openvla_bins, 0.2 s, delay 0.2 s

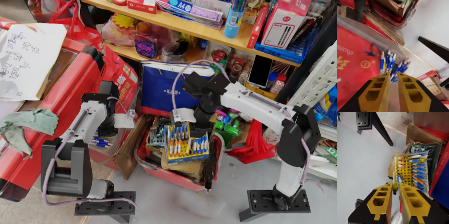R 80 74 892, -32 66 68, -13 -75 65, 11. L -226 68 959, -13 39 91, 18 91 -37, 12. Camera 959, 0 -49 -87

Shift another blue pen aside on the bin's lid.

129 129 129 127 128 128 0 127 128 129 128 129 127 30
